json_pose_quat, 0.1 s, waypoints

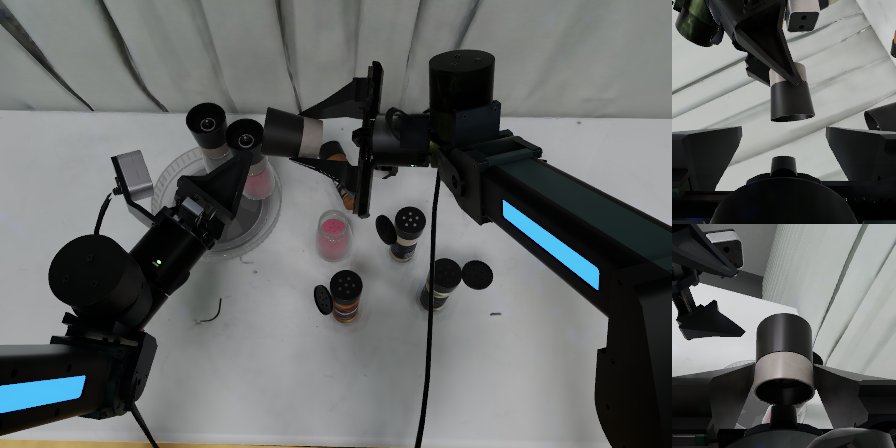R 495 51 232, 16 96 -23, 95 -8 31, 51. L 438 118 247, 85 -53 2, 23 34 -91, 79. Camera 149 1 719, 44 2 -90, 3 -100 -1
{"right": {"position": [0.495, 0.051, 0.232], "rotation": [0.318, -0.510, -0.597, -0.531], "gripper": 0.051}, "left": {"position": [0.438, 0.118, 0.247], "rotation": [0.472, -0.205, 0.668, -0.538], "gripper": 0.079}}

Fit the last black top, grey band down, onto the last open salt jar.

{"right": {"position": [0.487, 0.066, 0.238], "rotation": [0.366, -0.503, -0.577, -0.529], "gripper": 0.032}, "left": {"position": [0.438, 0.117, 0.247], "rotation": [0.472, -0.203, 0.666, -0.541], "gripper": 0.080}}
